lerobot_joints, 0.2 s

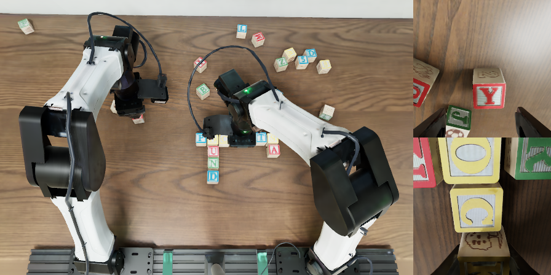R joints 30 114 78 -52 0 -60, 322 -65 38, 3 0 -100, 100 0 3, 30. L joints -5 122 96 -66 0 75, 399 218 63, -3 2 -100, -98 -17 2, 53. Camera 62 34 787, 32 -2 -95, 0 -100 2
{"right_j1.pos": 29.9, "right_j2.pos": 113.9, "right_j3.pos": 78.1, "right_j4.pos": -52.1, "right_j5.pos": 0.2, "right_j6.pos": -59.8, "right_grip.pos": 29, "left_j1.pos": -4.7, "left_j2.pos": 121.8, "left_j3.pos": 95.9, "left_j4.pos": -65.8, "left_j5.pos": -0.4, "left_j6.pos": 75.3, "left_grip.pos": 52}

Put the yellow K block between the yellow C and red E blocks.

{"right_j1.pos": 29.9, "right_j2.pos": 115.6, "right_j3.pos": 78.1, "right_j4.pos": -51.4, "right_j5.pos": 0.4, "right_j6.pos": -59.2, "right_grip.pos": 14, "left_j1.pos": -4.8, "left_j2.pos": 121.6, "left_j3.pos": 92.6, "left_j4.pos": -63.8, "left_j5.pos": -0.3, "left_j6.pos": 75.2, "left_grip.pos": 52}
